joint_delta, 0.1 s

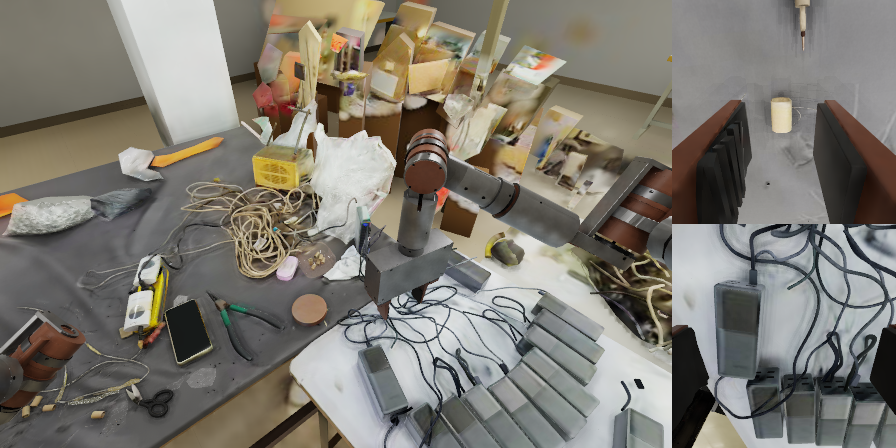R joints -19 77 32 -85 67 113 48, 520 -125 178, -1 0 -100, 44 -90 0, 72. L joints -124 -74 27 -90 25 119 32, 445 773 41, 1 0 -100, 51 -86 0, 27. Torso joints 503. Base. Camera 152 0 691, 76 -1 -65, -2 -100 -1

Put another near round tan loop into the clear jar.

L501500497500500496501501
